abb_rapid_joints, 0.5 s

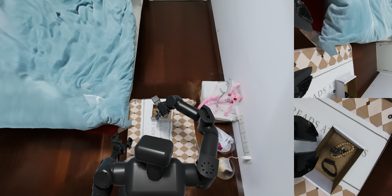R joints -72 -22 88 -74 -124 62 -52, 435 -61 113, 9 3 -100, 51 -86 2, 24. L joints 58 13 4 -143 9 25 -1, 265 225 147, 81 -12 -58, -15 -99 0, 82. Camera 5 27 1445, 41 2 -91, 2 -100 -1
T_ROB_R: MoveAbsJ [-72.4,-22.2,87.7,-73.5,-124.0,61.9,-52.2], vmax, fine, tool0;
T_ROB_R: g_MoveTo 24.1;
T_ROB_L: MoveAbsJ [57.8,12.8,3.9,-142.8,8.5,24.5,-1.4], vmax, fine, tool0;
T_ROB_L: g_MoveTo 82.3;

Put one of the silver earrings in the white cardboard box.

T_ROB_R: MoveAbsJ [-62.2,-28.5,84.8,-87.0,-127.0,56.8,-63.1], vmax, fine, tool0;
T_ROB_R: g_MoveTo 25.2;
T_ROB_L: g_MoveTo 82.4;
